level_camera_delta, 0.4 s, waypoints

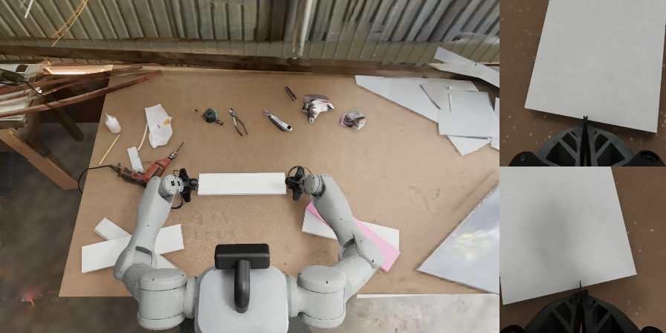R 181 1273 633, -38 82 44, 18 -40 90, 0. L -239 1276 625, 37 82 44, 19 39 -90, 0. Camera 1292, 0 87 49, 100 -1 0

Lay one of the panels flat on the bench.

R504475495500498501500 L485476492500500498500
